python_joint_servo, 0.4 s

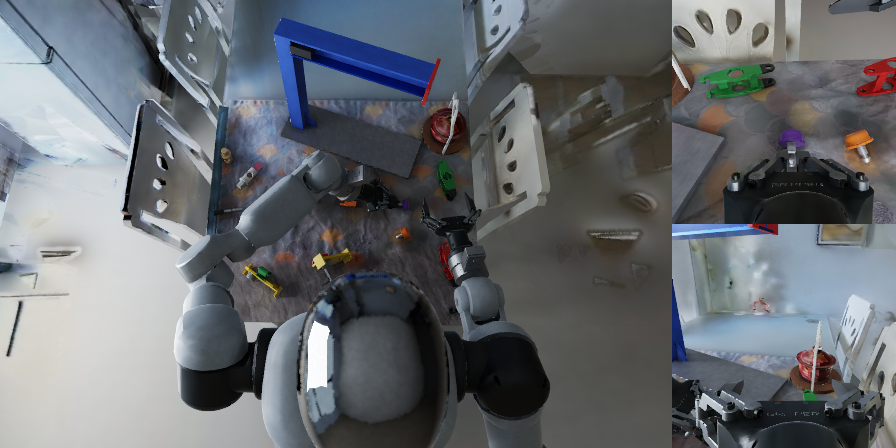R joints -105 72 32 127 13 -14 -1, 423 -230 161, 95 13 -27, 14 -99 1, 102. L joints 34 -70 23 -77 -4 24 54, 445 -135 18, 0 -74 -67, -100 2 -2, 10. Camera -8 28 1217, 31 1 -95, 2 -100 -1
right.servo_j([-1.835, 1.258, 0.564, 2.222, 0.234, -0.242, -0.017])
right.gripper.move(0.102)
left.servo_j([0.592, -1.213, 0.402, -1.351, -0.077, 0.419, 0.943])
left.gripper.move(0.010)

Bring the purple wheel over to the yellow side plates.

left.servo_j([0.572, -1.193, 0.388, -1.420, -0.089, 0.486, 0.966])
left.gripper.move(0.000)
